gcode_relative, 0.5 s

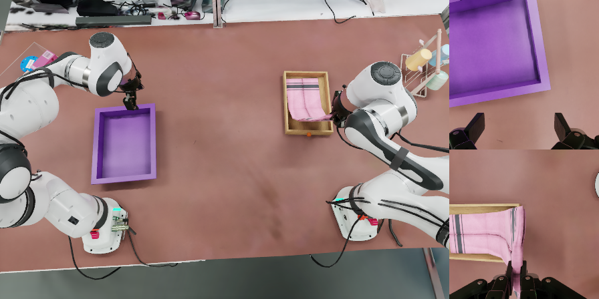R 278 -386 305, 13 -3 -99, -99 5 -14, 12. L 428 343 232, 0 0 -100, 99 -14 0, 85. Camera -152 11 1258, 32 0 -95, -5 -100 -1

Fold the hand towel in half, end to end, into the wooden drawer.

T1 G91 G1 X-10.8 Y0.6 Z-0.4 A0.2 B-0.2 C-0.3 S0.0
T2 G91 G1 X0.0 Y0.0 Z0.0 A0.0 B0.0 C0.0 S84.7
